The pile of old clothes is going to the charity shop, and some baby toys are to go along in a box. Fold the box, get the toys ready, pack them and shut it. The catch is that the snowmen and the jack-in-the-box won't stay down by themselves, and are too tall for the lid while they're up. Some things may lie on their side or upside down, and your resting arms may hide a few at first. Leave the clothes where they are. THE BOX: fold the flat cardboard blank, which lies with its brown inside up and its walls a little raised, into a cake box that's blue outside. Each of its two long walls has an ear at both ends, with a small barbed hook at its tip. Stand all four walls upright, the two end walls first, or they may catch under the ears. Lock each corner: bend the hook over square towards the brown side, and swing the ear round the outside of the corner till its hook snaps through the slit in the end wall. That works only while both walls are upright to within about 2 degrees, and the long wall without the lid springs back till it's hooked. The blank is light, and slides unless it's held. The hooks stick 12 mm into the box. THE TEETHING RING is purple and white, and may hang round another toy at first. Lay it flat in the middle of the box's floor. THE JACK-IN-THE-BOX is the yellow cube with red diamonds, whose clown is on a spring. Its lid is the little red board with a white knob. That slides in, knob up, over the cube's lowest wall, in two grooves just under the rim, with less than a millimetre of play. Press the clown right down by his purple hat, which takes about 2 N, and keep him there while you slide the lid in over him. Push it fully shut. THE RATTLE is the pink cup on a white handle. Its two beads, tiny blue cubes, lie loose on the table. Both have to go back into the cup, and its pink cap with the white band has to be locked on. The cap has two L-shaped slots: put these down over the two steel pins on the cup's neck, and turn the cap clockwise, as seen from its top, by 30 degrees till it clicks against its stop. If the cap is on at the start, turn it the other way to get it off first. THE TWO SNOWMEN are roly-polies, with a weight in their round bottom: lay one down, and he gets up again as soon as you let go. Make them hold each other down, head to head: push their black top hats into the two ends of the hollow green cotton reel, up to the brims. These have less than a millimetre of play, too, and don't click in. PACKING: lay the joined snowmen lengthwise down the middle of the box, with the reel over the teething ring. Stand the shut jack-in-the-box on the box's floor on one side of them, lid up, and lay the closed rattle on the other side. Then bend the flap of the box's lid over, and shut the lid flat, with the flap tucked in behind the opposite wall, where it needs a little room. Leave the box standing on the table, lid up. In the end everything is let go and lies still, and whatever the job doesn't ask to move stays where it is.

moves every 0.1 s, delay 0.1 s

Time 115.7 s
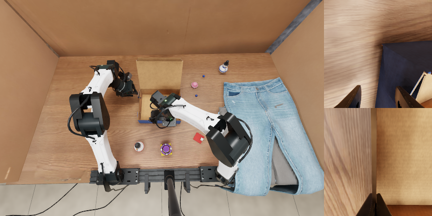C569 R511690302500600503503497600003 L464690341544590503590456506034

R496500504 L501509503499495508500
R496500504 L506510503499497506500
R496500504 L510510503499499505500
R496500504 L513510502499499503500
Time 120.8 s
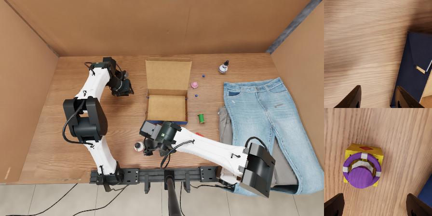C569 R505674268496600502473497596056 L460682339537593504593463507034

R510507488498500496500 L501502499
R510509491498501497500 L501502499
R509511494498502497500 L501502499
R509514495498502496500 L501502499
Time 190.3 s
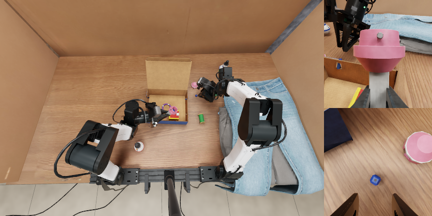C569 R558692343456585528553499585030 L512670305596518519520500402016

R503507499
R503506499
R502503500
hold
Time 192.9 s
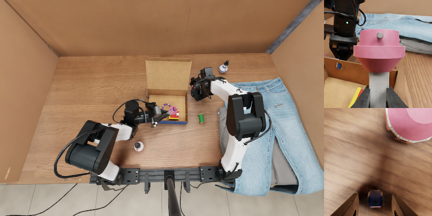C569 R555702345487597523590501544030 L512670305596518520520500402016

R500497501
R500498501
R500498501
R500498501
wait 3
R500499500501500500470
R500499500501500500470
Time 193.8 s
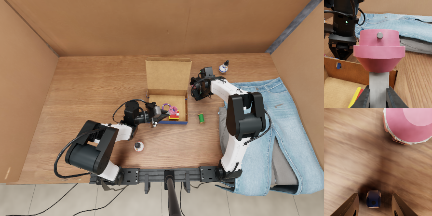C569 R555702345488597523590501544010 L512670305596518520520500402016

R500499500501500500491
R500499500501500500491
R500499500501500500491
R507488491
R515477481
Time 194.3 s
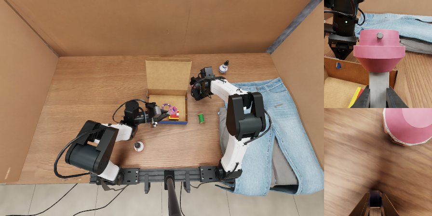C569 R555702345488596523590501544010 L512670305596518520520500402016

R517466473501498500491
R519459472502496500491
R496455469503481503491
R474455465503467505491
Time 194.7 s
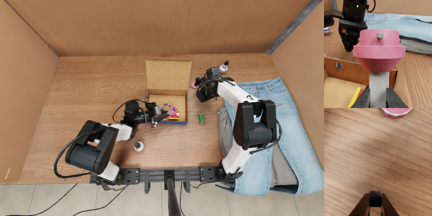C569 R560690337488596524588500547010 L512670305596518520520500402016

R457453463503457507491
R448452462504452508491
R445449465506449510491
R445444471509449512491
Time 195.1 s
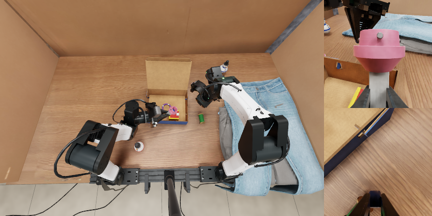C569 R548677323475596512561506579010 L512670305596518520520500402016

R445440472510449513491
R445440470510449513491
R445442469509450513491
R447443469509450513491
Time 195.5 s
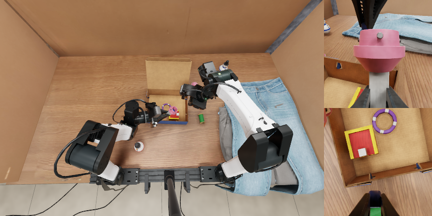C569 R532660313463593500515506599010 L512670305596518520520500402016

R456467478508463512491
R464493487506476509491
R477512491501488505491
R484518491497494503491
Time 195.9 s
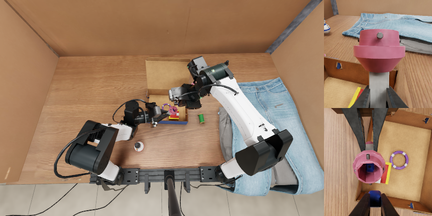C569 R521651309456590497485496599010 L512670305596518520520500402016

R491516491495496502491
R494511492495497502491
R495509493495498502491
R495509493496498502491
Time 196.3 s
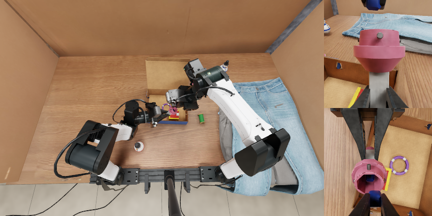C569 R520653308456590496484496599010 L512670305596518520520500402016

R495509493496498502491
R495508493495498501491
R496505495496498501491
R497504497497499501491
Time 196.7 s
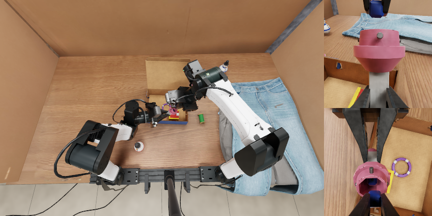C569 R519655307455589494483498598010 L512670305596518520520500402016

R499502497
R500501497
R501501498
hold
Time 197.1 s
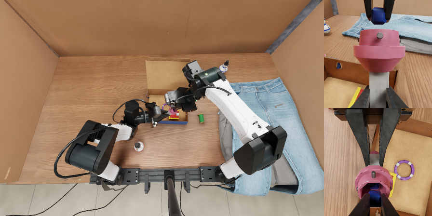C569 R518655307454589492482500598010 L512670305596518520520500402016

hold
R501500500500500500540
R501500500500500500540
R500500500501500500536
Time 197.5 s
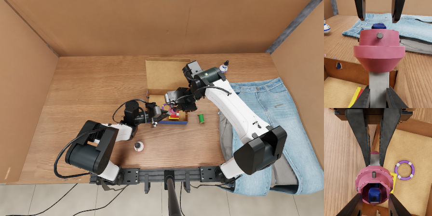C569 R518655307454589492482500598048 L512670305596518520520500402016

R500500500501500500512
R501499500500500500505
R500498501
R500497501
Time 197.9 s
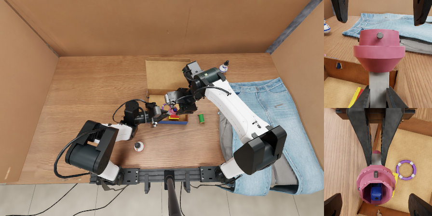C569 R518656306455589491482500598060 L512670305596518520520500402016

R500497502
R511488505501503500500
R522479510501506499500
R539486523501518499500
R552496536503529498500
R561508537501537496500
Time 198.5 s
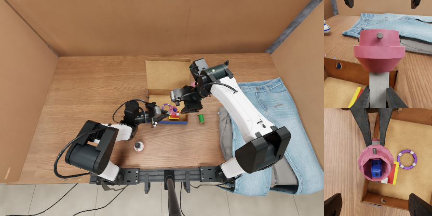C569 R528654311455589496496503600060 L512670305596518520520500402016

R565514532498541494500
R561518533496543494500
R557521536496544493500
R547528541494547493500
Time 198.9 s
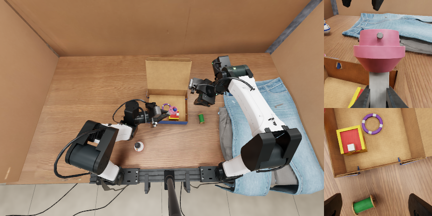C569 R547659324460591514537502593060 L512670305596518520520500402016

R541537544492550494500
R533548548489553494500
R530551550489556494500
R527549554491557494500
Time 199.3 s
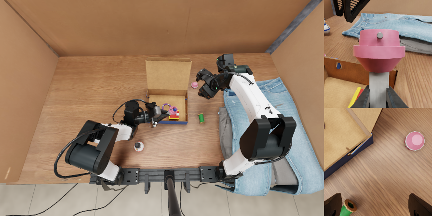C569 R556673339474594522575505566060 L512670305596518520520500402016

R526542560495558493500
R517531553498548494500
R507526543499537494500
R496519532501524496500
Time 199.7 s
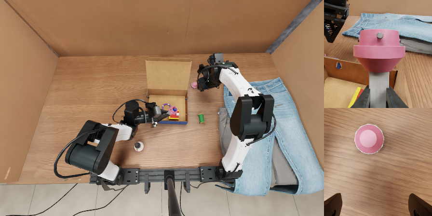C569 R561687354490597523597504525060 L512670305596518520520500402016

R489515527503515497500
R490510522503510497500
R492508519503507497500
R498504515503505497500
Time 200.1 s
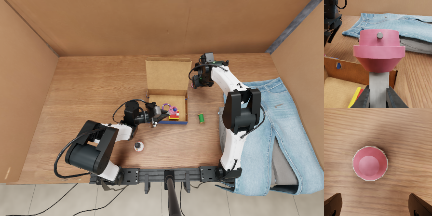C569 R556692358493597524599503516060 L512670305596518520520500402016

R502501512503504497500
R504499512503504497500
R504498512503504497500
R504499511503503497500
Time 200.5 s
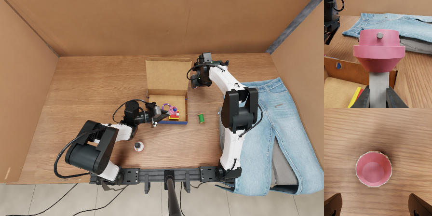C569 R556692360494597524599503514060 L512670305596518520520500402016

R503500507502502498500
R502500504
R501500503
hold
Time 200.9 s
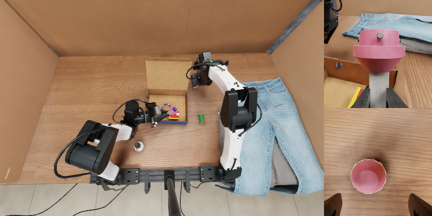C569 R556692361496597526599501512060 L512670305596518520520500402016

hold
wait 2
R495506501
R492510502
R491512501
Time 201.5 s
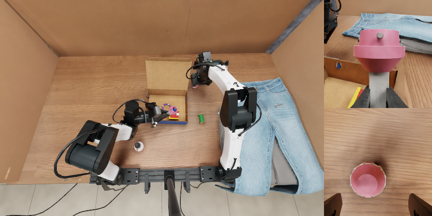C569 R555694362496596527599501513060 L512670305596518520520500402016

R495512500
R498510502
R500509502
R500509502
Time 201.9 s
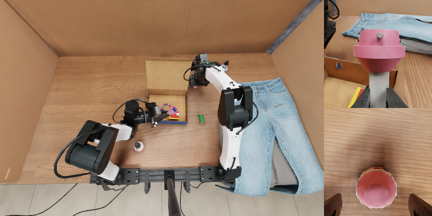C569 R554697363496596526599501513060 L512670305596518520520500402016

R500507501
R500507501
R500507502
R500506501
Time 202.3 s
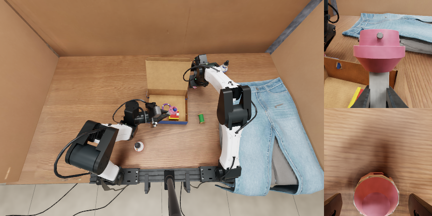C569 R554700364496596527599501513060 L512670305596518520520500402016

R501504500
hold
hold
hold
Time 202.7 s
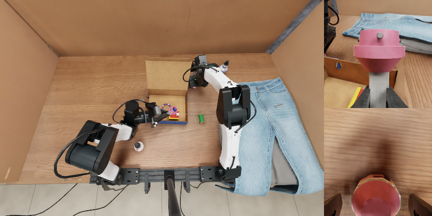C569 R554701364496596526599501513060 L512670305596518520520500402016

R500500500500500500470
R500500500500500500470
R500500500500500500485
R500500500500500500490
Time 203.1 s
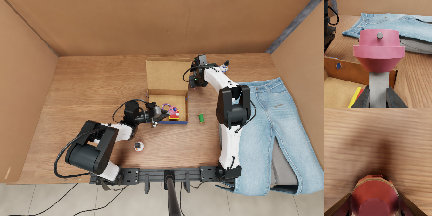C569 R554701364496596526599501513040 L512670305596518520520500402016

R500500500500500500490
R500500500500500500490
R510489495 L499500501505492500490
R520477490 L498500502509484500490
R523466483500500500490 L498502503507483501490
R527454478500501501490 L497504508503484502490
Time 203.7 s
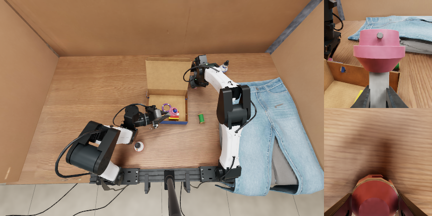C569 R556700362497597524599500512040 L513670303595515529527509404016

R507443469499507506490 L496501510502488501490
R486440460497512509490 L497499509502492500490
R470443451495517513490 L497498506501495500490
R460448448494520516490 L499499504
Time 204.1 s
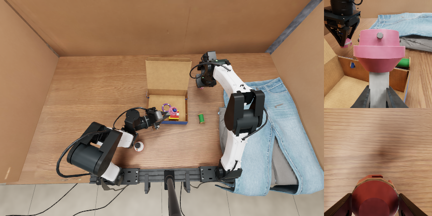C569 R558683352495598521600504502040 L512671306591516537536512407016

R457453444493522517490 L499499502
R459456443492525518490
R460457441491526518490
R459457440490527518490
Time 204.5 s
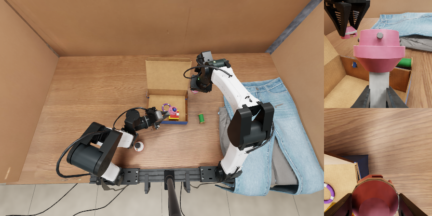C569 R544670336485598517596518480040 L512671306591516538537512408016

R459457440490527518490
R460458440489527518490
R462459440489527518490
R464460440488527517490
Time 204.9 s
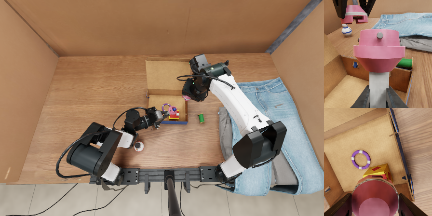C569 R530656320474595515585530457040 L512670306591516539537511408016

R471478453489521513490
R478497466491515509490
R487512478493510505490
R492516483494506503490
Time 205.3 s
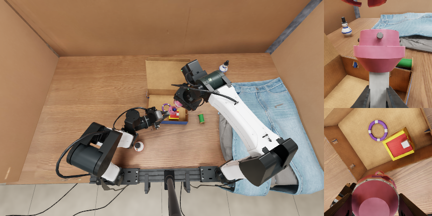C569 R520652311466593514573535442040 L512670306591516539537511408016

R497508486496503502490
R500503488498501502490
R501500490
R502500489
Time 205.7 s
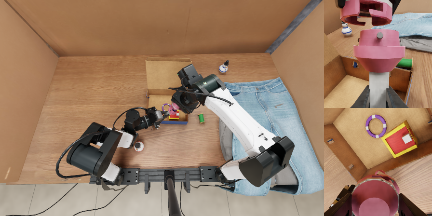C569 R519655310466593513571535439040 L512670306591516539537511408016

R502499489
R502499489
R501497491
R501497494
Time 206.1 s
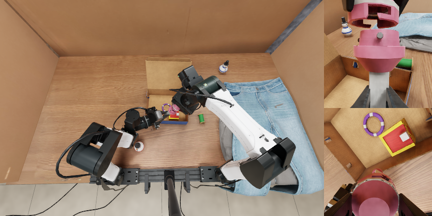C569 R520655308465593512571535439040 L512670306591516539537511408016

R500499497
R501501498
hold
hold
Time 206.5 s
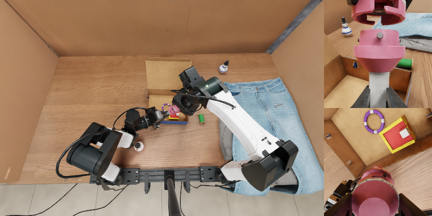C569 R520654307464593512571535439040 L512670306591516539537511408016

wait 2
R499503500499501498490
R498505499499502497490
R498506500499502497490
R498508501499502497490
R499510502500502497490
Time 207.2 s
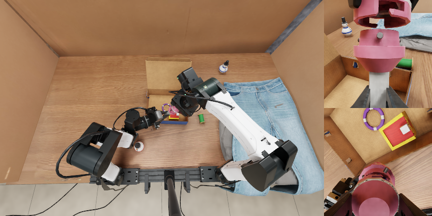C569 R518654306464593511571535438040 L512670306591516539537511408016

R500509503500502497490
R501508504500502497490
R502505505
R501505505
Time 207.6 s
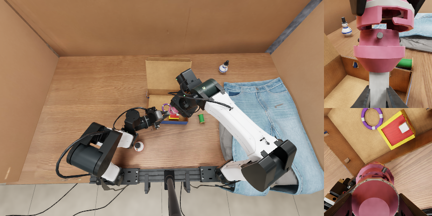C569 R518655306465593511571534438040 L512670306591516539537511408016

R501505505
R501505505
R501505504
R500505504
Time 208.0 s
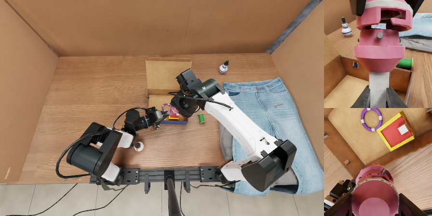C569 R518656306466593512570534437040 L512670306591516539537511408016

R500504502
R499502501
hold
hold
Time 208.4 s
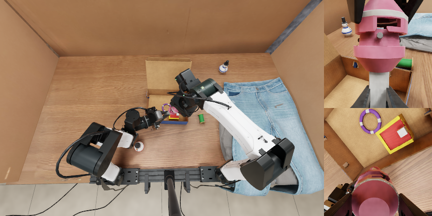C569 R518657307468594512571532437040 L512670306591516539537511408016

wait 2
R498502500
R497504500
R497506499
R497508498
R496509497
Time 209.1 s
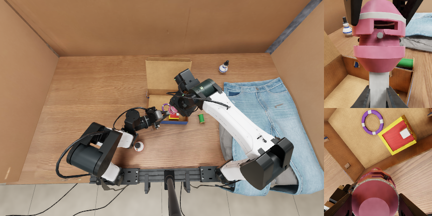C569 R518657307467594513570533437040 L511670306591516539538512408016

R497508497
R498507496
R499507496 L502499499
R499506497 L502499499
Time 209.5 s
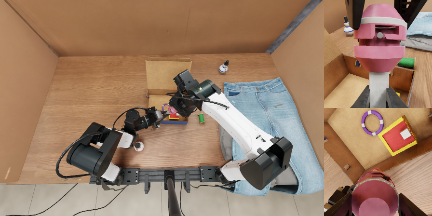C569 R517658308468594514570533437040 L511671306590516540539512409016

R499505497 L502499499
R499505497 L501499499
R499504497
R500503498
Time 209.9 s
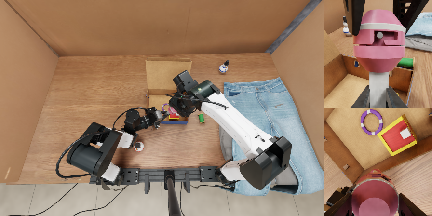C569 R517659307468594513571533437040 L511671306591516539538511408016

R500502498
R500502498
R500501498
hold
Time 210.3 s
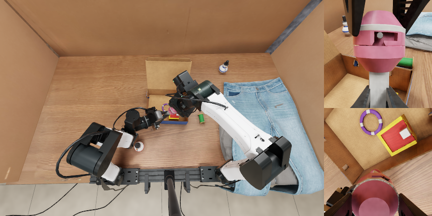C569 R517659307468594513571533437040 L511671306591517539538511408016

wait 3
R499501499491511500490
R499501498483522499490
R498500500479532498490
R497500502478537497490 L500499503
R497500502480535497490 L500499503
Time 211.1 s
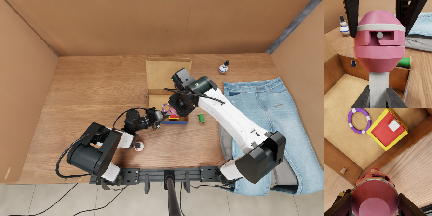C569 R517659306472596503553518418040 L512671305591517538536510407016

R497500502483532498490 L500499503
R497499502489522499490 L500498503
R497499502493513500490 L500498503
R497499502496507500490 L500498503
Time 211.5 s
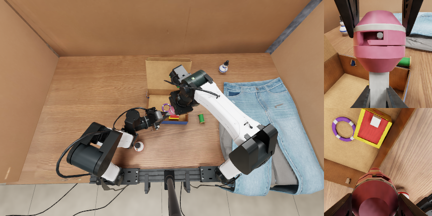C569 R517659306475597497534506406040 L512671305591517537536510407016

R497499503497506500490 L500498503
R497499503497506500490 L500498503
R497499502497506501490 L499499503
R497499502498506501490 L500499503
